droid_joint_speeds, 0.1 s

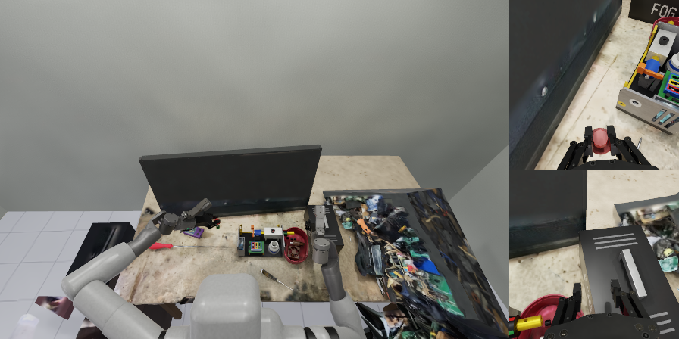R joints 9 37 3 -124 79 67 -58, 499 -350 177, 82 -17 -55, -13 -99 10, 38. L joints -109 59 121 -96 -85 17 -24, 525 129 165, 43 -69 -58, -85 -53 0, 19. Camera -82 -40 1149, 70 -2 -72, -2 -100 1

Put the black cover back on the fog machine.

[-0.08, 0.60, -0.03, 0.21, 0.47, -0.40, 0.13, 0.50, 0.00, 0.00, 0.00, 0.00, 0.00, 0.00, 0.00, 1.00]
